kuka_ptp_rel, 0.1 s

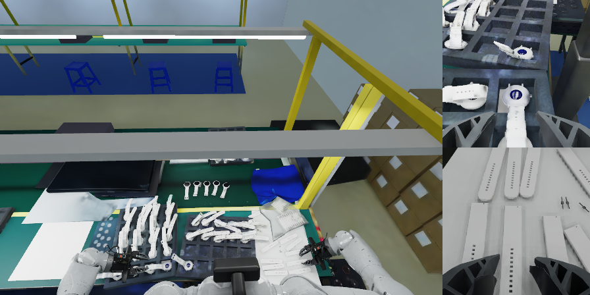R joints -146 -8 113 -84 29 -35 69, 222 -400 38, -7 64 -77, 99 11 1, 32. L joints -3 16 34 -86 -47 -33 -79, 204 388 106, 9 -80 -60, -99 -12 0, 34. Camera -82 51 1178, 71 -3 -71, -3 -100 1

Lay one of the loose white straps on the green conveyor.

R: PTP_REL {A1 -0.23, A2 0.83, A3 -1.31, A4 -0.19, A5 -0.07, A6 -0.30, A7 -1.85}
L: GRIP(33.7)
